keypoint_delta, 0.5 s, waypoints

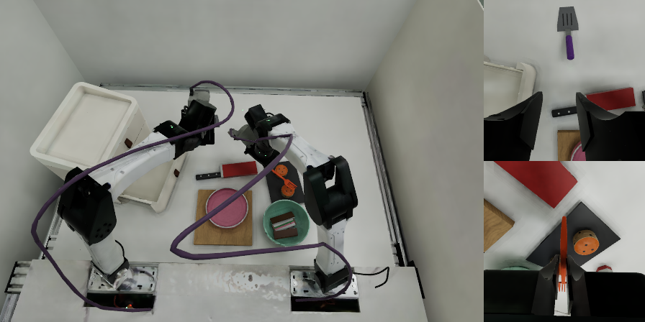R 107 872 442, -3 99 13, 64 -8 77, 7. L -118 783 516, 1 68 74, 100 0 -2, 44. Camera 963, 2 88 47, 100 -2 0

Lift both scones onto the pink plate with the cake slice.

R524482500500497527498497511 L535529544502489512490491507
